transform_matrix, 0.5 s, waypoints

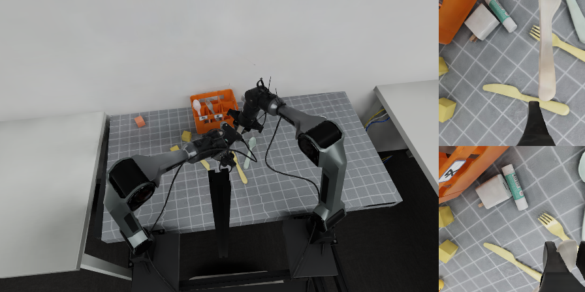R 376 -75 164, 14 21 -97, -52 -82 -25, 18. L 267 9 166, 35 -10 -93, -73 -66 -20, 45. Camera -200 46 970, 53 -3 -85, -10 -100 -2
right matrix: 0.845 -0.517 0.138 0.376 -0.535 -0.819 0.207 -0.075 0.006 -0.249 -0.969 0.164; gripper: 0.018
left matrix: 0.590 -0.728 0.349 0.267 -0.748 -0.656 -0.104 0.009 0.304 -0.200 -0.931 0.166; gripper: 0.045

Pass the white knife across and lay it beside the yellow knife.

right matrix: 0.773 -0.634 0.012 0.354 -0.600 -0.727 0.334 -0.079 -0.203 -0.265 -0.942 0.139; gripper: 0.000
left matrix: 0.591 -0.727 0.348 0.267 -0.748 -0.656 -0.101 0.009 0.302 -0.201 -0.932 0.167; gripper: 0.044
